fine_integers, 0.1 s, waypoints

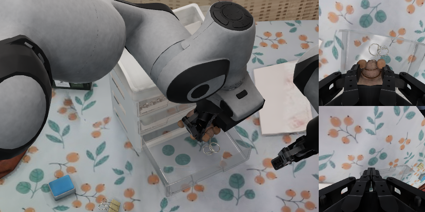R 398 -254 112, 12 48 -87, -49 79 37, 2. L 485 -120 105, 6 3 -100, -56 83 -1, 36. Camera -121 2 965, 61 -2 -79, -4 -100 0
39774,-25414,11233,-6854,27471,6563,152,48545,-12011,10454,-9096,29400,203,3638

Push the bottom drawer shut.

40329,-25022,11740,-7022,27227,6594,45,47680,-11458,11096,-9078,29568,99,78
